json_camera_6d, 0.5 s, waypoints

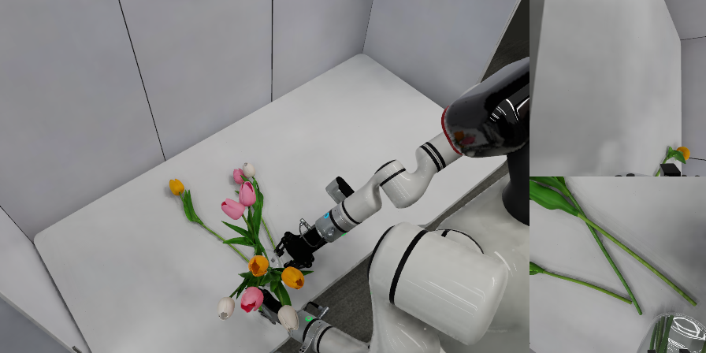R 38 193 1022, -65 57 51, 68 73 5, 25. L -26 268 994, -68 -19 71, -35 -77 -54, 0. Camera 1021, 0 -59 -80
{"right": {"position": [0.038, 0.193, 1.022], "rotation": [0.340, -0.379, 0.861, 0.681, 0.730, 0.053], "gripper": 0.025}, "left": {"position": [-0.026, 0.268, 0.994], "rotation": [-0.645, 0.614, -0.455, -0.350, -0.766, -0.539], "gripper": 0.000}}

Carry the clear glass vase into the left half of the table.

{"right": {"position": [0.064, 0.181, 1.021], "rotation": [0.337, -0.378, 0.862, 0.683, 0.729, 0.052], "gripper": 0.035}, "left": {"position": [-0.034, 0.289, 0.976], "rotation": [-0.640, 0.620, -0.453, -0.354, -0.762, -0.542], "gripper": 0.020}}
